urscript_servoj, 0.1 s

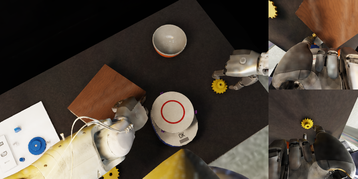R joints 34 -92 24 96 -121 -12 24, 328 -404 58, -2 9 -100, -94 -34 -1, 43, tips -47 -67 197, -44 -121 200, -22 -78 99, -2 -81 93, 16 -87 81. L joints 103 -20 -36 104 -118 9 -11, 374 -46 99, 27 8 -96, 43 -90 4, 28, tips -44 77 190, -42 119 196, -20 79 100, 0 81 94, 18 85 83. Camera 222 31 955, 26 -15 -95, -50 -86 0
servoj([0.6007, -1.6037, 0.4183, 1.6773, -2.1175, -0.2082, 0.4186]) # right
rq_move(140) # right
set_thumb([-0.047, -0.067, 0.197]) # right
set_index([-0.044, -0.121, 0.200]) # right
set_middle([-0.022, -0.078, 0.099]) # right
set_ring([-0.002, -0.081, 0.093]) # right
set_little([0.016, -0.087, 0.081]) # right
servoj([1.8000, -0.3516, -0.6320, 1.8190, -2.0556, 0.1545, -0.1905]) # left
rq_move(181) # left
set_thumb([-0.044, 0.077, 0.190]) # left
set_index([-0.042, 0.119, 0.196]) # left
set_middle([-0.020, 0.079, 0.100]) # left
set_ring([0.000, 0.081, 0.094]) # left
set_little([0.018, 0.085, 0.083]) # left

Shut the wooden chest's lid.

rq_move(134) # right
set_thumb([-0.047, -0.068, 0.197]) # right
set_index([-0.043, -0.120, 0.200]) # right
servoj([1.7867, -0.3467, -0.6385, 1.8075, -2.0592, 0.1463, -0.1903]) # left
rq_move(201) # left
set_index([-0.042, 0.119, 0.197]) # left
